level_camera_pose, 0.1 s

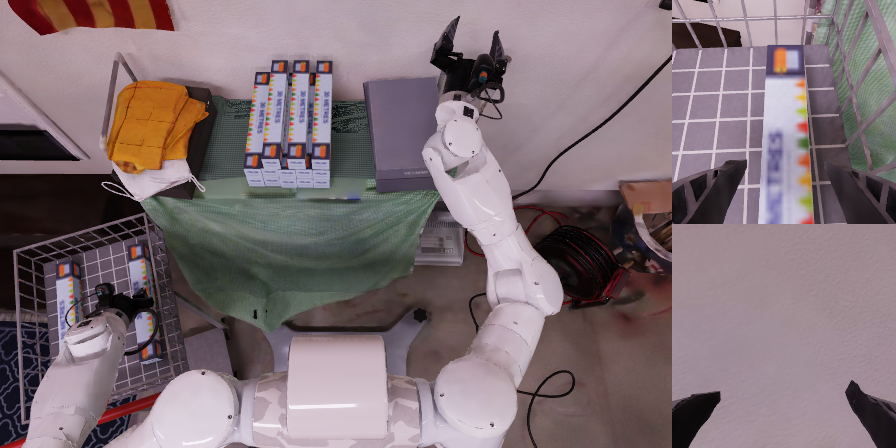R 272 644 671, 25 -16 95, 94 29 -20, 88. L -514 1064 242, -16 78 60, 97 0 26, 57. Camera 1024, 0 93 38, 100 0 0
R568661418525484595594529480088 L372766310484578560597500526057

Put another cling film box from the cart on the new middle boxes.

L370769309484579560597500526057
